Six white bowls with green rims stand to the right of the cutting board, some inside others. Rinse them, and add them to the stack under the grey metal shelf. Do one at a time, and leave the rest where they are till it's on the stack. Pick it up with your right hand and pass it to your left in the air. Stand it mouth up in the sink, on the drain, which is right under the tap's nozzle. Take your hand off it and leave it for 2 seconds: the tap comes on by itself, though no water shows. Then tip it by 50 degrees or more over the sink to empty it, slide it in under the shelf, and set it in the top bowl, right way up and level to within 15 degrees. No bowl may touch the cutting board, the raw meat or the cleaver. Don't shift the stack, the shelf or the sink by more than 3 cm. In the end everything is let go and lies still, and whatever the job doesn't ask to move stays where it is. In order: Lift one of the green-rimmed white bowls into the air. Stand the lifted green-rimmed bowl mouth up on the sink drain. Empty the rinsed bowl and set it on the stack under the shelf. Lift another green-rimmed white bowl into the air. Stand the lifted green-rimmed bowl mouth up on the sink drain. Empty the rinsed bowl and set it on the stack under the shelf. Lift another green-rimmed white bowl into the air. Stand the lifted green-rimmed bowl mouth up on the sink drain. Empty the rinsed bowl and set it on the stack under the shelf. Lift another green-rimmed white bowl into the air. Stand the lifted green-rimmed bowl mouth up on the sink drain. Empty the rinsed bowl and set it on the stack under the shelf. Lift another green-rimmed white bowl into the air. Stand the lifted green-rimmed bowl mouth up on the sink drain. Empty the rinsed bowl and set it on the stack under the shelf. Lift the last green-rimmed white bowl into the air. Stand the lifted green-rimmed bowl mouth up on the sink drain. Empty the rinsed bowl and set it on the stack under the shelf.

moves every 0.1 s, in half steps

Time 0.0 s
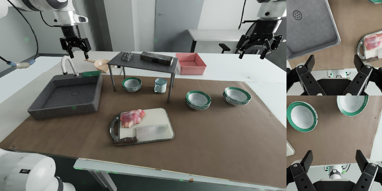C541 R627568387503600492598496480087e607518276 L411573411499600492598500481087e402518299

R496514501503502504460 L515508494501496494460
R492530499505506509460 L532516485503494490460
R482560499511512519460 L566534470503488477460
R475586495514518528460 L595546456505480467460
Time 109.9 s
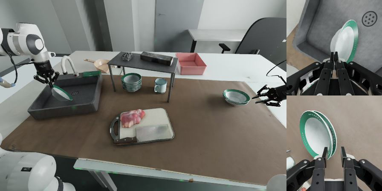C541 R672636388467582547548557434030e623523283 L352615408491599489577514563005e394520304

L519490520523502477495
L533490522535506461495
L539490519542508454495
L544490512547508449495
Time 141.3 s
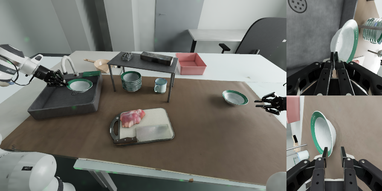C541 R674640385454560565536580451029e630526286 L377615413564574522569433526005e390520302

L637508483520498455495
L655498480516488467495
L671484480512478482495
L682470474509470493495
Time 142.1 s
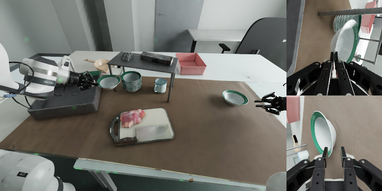C541 R674640385454560565536580451029e630526286 L428613410570559540551419530005e396516283

L598474468500472500495
L571480476500476500495
L532484485500482498495
L509486491500486498495
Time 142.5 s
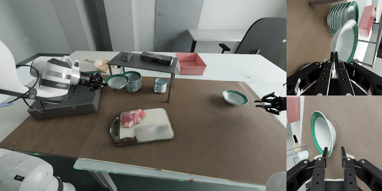C541 R674640385454560565536580451029e630526286 L441612408566560545549420534005e397516277

L493488493502490498495
L491486493502490498495
L491486493502492498495
L491486493502492500495
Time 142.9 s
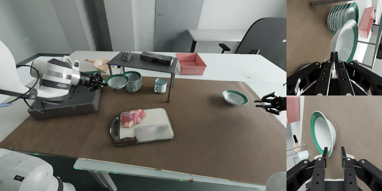C541 R674640385454560565535580451029e630526286 L441612408565559547548420535005e397516276

L495486493502494500495
L499488492
L501494494
hold
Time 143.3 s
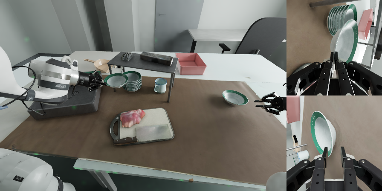C541 R674640385454560565535580451029e630526286 L440610406564559549547419535005e396516273

hold
L499502504
L499502504
L499502504
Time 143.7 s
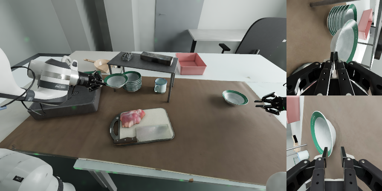C541 R674640385454560565535580451029e630526286 L440610406564559549547419535005e396517273

L501502504
L501502504
L501502504
L501502504
L501502504
R494496501 L513502518500496500495
R488494502 L525504533500492500495
R483502510 L547506564500482500495
R478510517 L569510587500474500495
R474520528 L588516609498470502495
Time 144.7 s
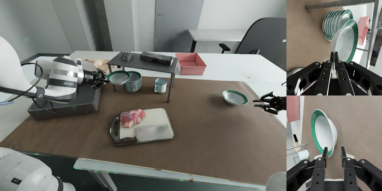C541 R672640386452560564536580451029e629527287 L446609413560557556541418540005e398516279

R473532536 L598520621498468502495
R475534540 L597526628500468502495
R478534544 L594528632500466502495
R483528539 L572546611501474504495
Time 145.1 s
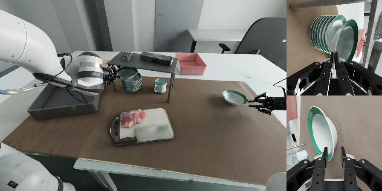C541 R668645390452561563535579451029e630528290 L460610427550557565533418547005e406518295

R488522532503504495500 L553562591501480504495
R495512523503504495500 L527562563501488504495
R500504516503504495500 L508552541501494504495
R502500514503504495500 L498534527
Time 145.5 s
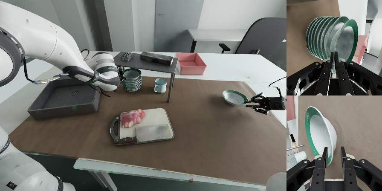C541 R666647392452561562536579450029e630529292 L466619435545558567530419550005e412522307

R502498512506504497500 L495522519
R501500510504504497500 L494510515
R499500510504504497500 L496504513
R499502508 L498504512
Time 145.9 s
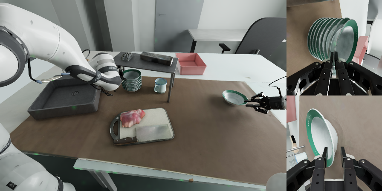C541 R667646394453561564535579450029e630529292 L465621436545558568530419550005e413523309

R499502504 L498504512
L498502512
R501502496 L498504512
R501500494 L497504510
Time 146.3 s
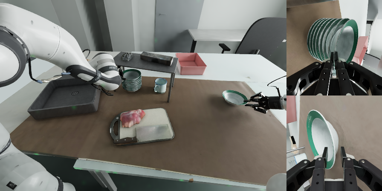C541 R667647394454561564536579451029e629529292 L465621436545558568531419549005e413523309

R501500494 L497502508
R497498496 L499500506502500500514
R495498497 L501498504502500500511
R495498497 L500498502502500500511
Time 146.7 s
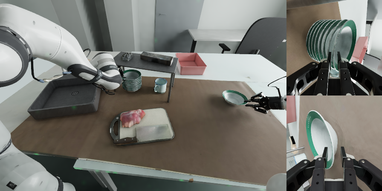C541 R667647394454561564536579451029e629529292 L465621437544558569531418549016e413523310

R496498499
R498498498 L492496489
R498496498 L487490480
R498496498 L479478465
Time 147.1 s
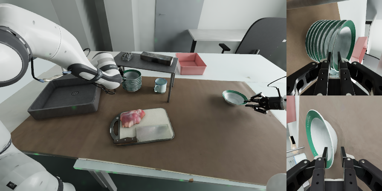C541 R667647394454561564536579450029e629529292 L465620438544557569531418548016e413523310

R498496498 L469466450
R498496498 L466460442
R498496498 L465460438
R498496498 L474470447
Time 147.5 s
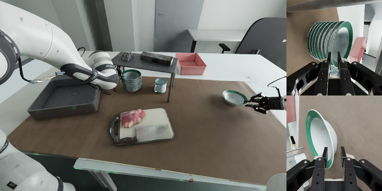C541 R667647394454561564536579450029e629529292 L462616434544557570531418548016e411521305

R498496498 L482482458
R498496500 L487492467
R498496500 L492498475
R500496500 L493500477
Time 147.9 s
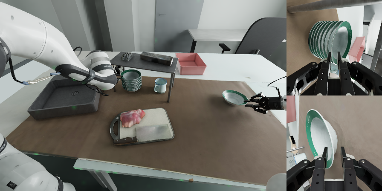C541 R667647394454561564536579451029e629529292 L461615432544557570531418548016e410520302

R500496500 L493500479
L495498480
L498494484
L501494490
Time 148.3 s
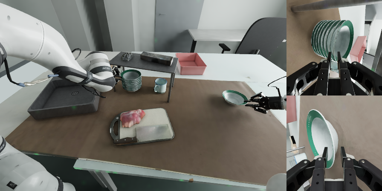C541 R667647394454561564536579451029e629529292 L460615430544558569531418548016e409519300

L499496496
L500498500
hold
L501502504
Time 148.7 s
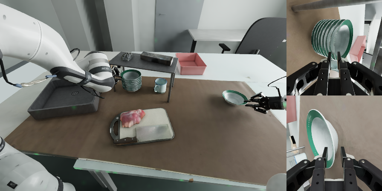C541 R667647394454561564536579451029e629529292 L460614429544558569531418548016e409519299

L501504504
L503504504
L503504504
L503504504
L503504504
L503504504
R500500498500500500470 L500500500
R500500498500500500470 L497496496
R500500500500500500471 L494492489500502500500
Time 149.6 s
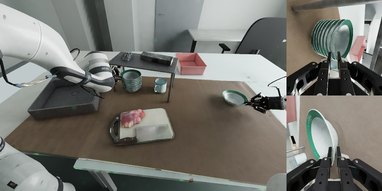C541 R667647394454561564536579451010e629529292 L460614429544558569531418548016e408519299

R500498500500500500487 L493486479
R500498500500500500492 L497482466498508500500
R500498500500500500493 L501478451500512500500
R500480500500500500493 L513478437500516500514
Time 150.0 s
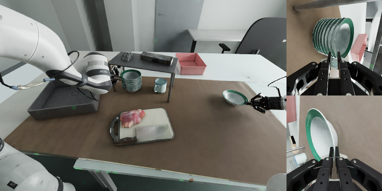C541 R666647394454561564536579451007e629529292 L460614427546559567534419548016e408518297

R500464500 L522480426500522500514
R492428497 L531480419500526500513
R479398493 L536482412498528500500
R432394479498494500493 L539482408498530500500
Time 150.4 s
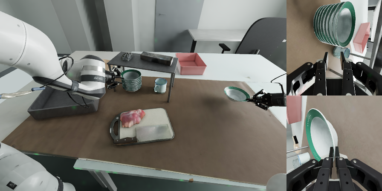C541 R666638395454560566536580452007e626526287 L464613418554560560540420544030e405517290

R388400465496492501493 L541482407498532500500
R346430453494488501493 L539482408500532500500
R325456446494488501493 L537482408500532502500
R320476443493488497493 L537482408500532502500
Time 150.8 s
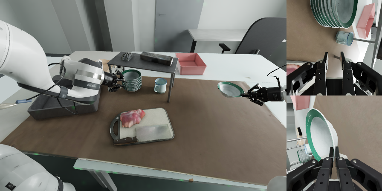C541 R645627390449558563538581456007e617519275 L471612406562561549548421537030e402516283

R322484442493490497493 L540482410500532502500
R327482446495490497493 L540480410500530500500
R331478451496492499493 L538480412500530500500
R334474455498494498493 L535480418500528500500
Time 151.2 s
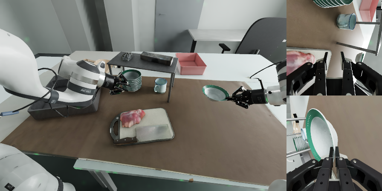C541 R618625382444560557542580458007e609515263 L477611395569562537555422530030e400516277

R336472457498494498493 L531480423500526500500
R334470457500494498493 L529480431500524500500
R334470457500494498493 L525482438500520500500
R336468457500494498493 L523482448502518500500
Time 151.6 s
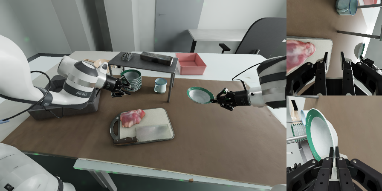C541 R592623376440560553545580460007e602515251 L482611386573563527559422524030e398516273

R336468457500494498493 L520482455502514500500
R336468467500494500493 L515482462502512500500
R335468475500494500493 L512482468502510500500
R333468493500494500493 L507482477502506500500
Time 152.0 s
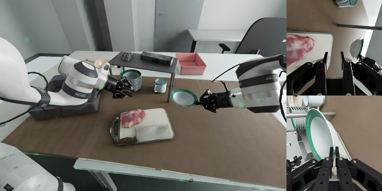C541 R566620370437560549547580463007e599515243 L484611382574564522561423520030e397517272

R331468508500494500493 L504482483
R329468530500492500493 L502484486
R325468549500492500493 L502484488
R337474564500494502493 L502484488
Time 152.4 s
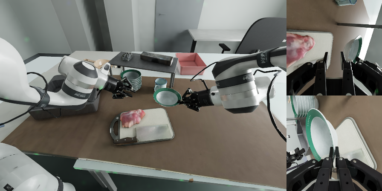C541 R542615369435560546551580467007e597515243 L485610381574564522561423519030e397517271

R346486570498496502493 L501484490
R376496568 L497488494
R402500562494500503493 L496494499
R434500550495502505493 L494500503
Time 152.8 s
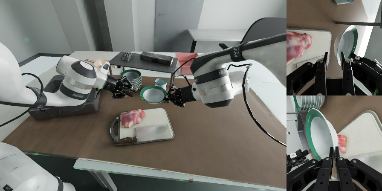C541 R525614374433561544552580469007e595515253 L485608379574563522560422518030e395517269

R459498540 L497502505
R474494530 L499504506
R481492525 L501502506
R483490523 L503502506
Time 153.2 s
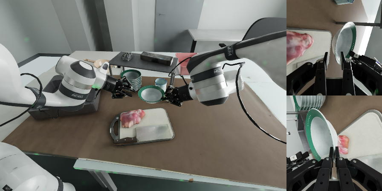C541 R523615375433560543552580468007e595515257 L484608379574563522560422519030e395517269

R483490521 L503502504
R482494519 L503502504
R486500514 L503502504
R491504507 L503502504
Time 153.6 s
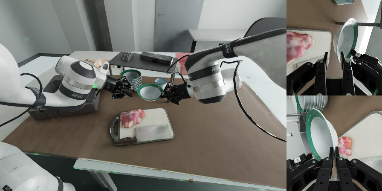C541 R521614378433560544550580467007e594515258 L484608379574563523560422519030e395517269

R497504505 L503502504
L503502504
L503502504
R501498496 L503502504
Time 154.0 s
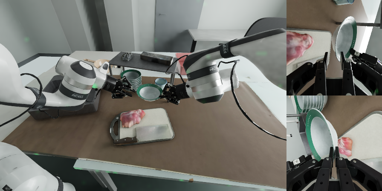C541 R521614379433560544550580467007e594516260 L484608379574563523560422519030e395517269

R503496495 L503502504
R503498495 L503502504
R503498495 L503502504
R503498495 L503502504
R503498495
R503498495
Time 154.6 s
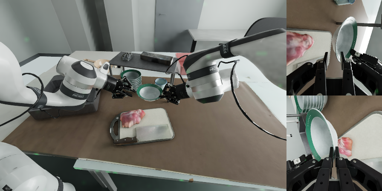C541 R521614379433560544550580467007e594516260 L484609380574563522561423519030e395517270

R503498495
R503498495
R503498495
R503498495
R503498495 L509504509501500504500
R503498495 L521508517499500508500
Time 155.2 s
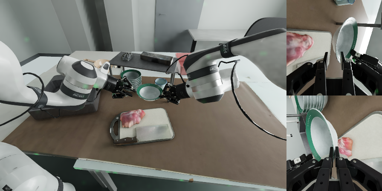C541 R521614379433560544550580467007e594516260 L485609380574564523561423519030e396517270

R501500496 L533520520499500508500
L541530520497500507500
L537534517
L531530516
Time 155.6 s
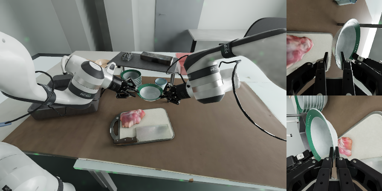C541 R521614378433560544550580467007e594515259 L489612382571567522564426518030e399516275

L520518511
L513506508
L508498503
L504494501
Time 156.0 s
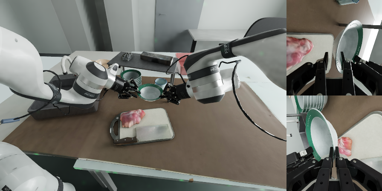C541 R521614378433560544550580467007e594515259 L491614383570568521565426519030e401516279

L504494499501498496470
L504494499501498496470
L504496499501498496472
L502496498502500498487
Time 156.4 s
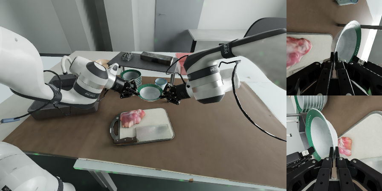C541 R521614378433560544551580467007e594515259 L492614384571567522564425519005e401516279

L498498498500500498495
L498498498500500500495
R500500500500500500523 L498498498500500500495
R500498500500500500523
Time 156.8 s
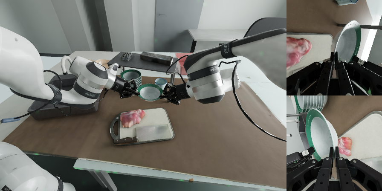C541 R521614378433560544551580467012e594515259 L492614384571567522564425519004e401516279

R500498500500500500523
R500498502500500500512
R509492495 L480500503500498500497
R518486487 L463500507500494500497
